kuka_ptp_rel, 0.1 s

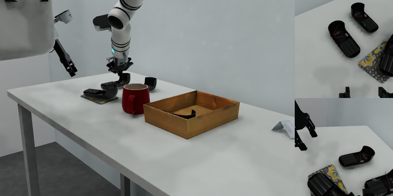R joints 65 107 -160 -66 22 18 42, 417 120 103, 43 61 -67, 89 -40 21, 0. L joints -11 -63 127 88 -85 -36 28, 347 328 85, 37 -28 -88, -60 -80 0, 62. Camera -302 -812 362, 65 71 -29, 74 -68 0

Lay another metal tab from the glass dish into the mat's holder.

R: PTP_REL {A1 1.18, A2 0.69, A3 -1.02, A4 1.18, A5 -0.50, A6 -2.48, A7 -0.94}
R: GRIP(0.0)
L: GRIP(62.0)
